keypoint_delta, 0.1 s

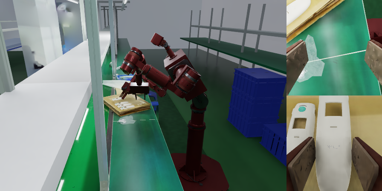R -193 673 1805, -56 74 -36, -53 1 85, 36. L -21 583 1543, 5 91 40, 100 -2 -9, 59. Base. Head 6 60. Camera 762, 0 34 94, 100 0 0

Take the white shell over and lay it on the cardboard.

R500508500481502530519501469 L500500500496500500504500499
